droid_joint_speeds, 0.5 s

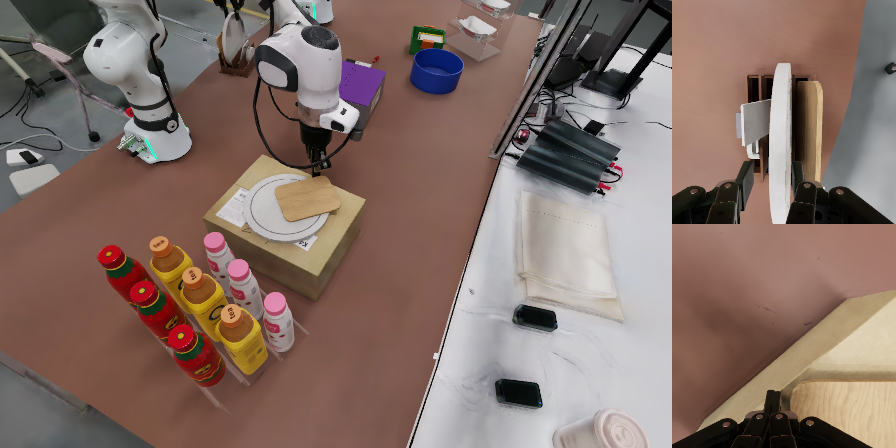R joints 16 8 -17 -127 3 135 -51, 542 -530 159, 2 1 -100, 76 -65 1, 0. L joints -5 -29 -95 -127 -32 123 -3, -99 10 190, 5 1 -100, -97 -23 -5, 33. Camera 846 -1122 841, -22 55 -80, 90 44 6

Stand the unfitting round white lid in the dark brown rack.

[-0.02, 0.16, -0.04, 0.22, 0.09, -0.08, 0.27, 1.00, 0.00, 0.00, 0.00, 0.00, 0.00, 0.00, 0.00, 0.61]
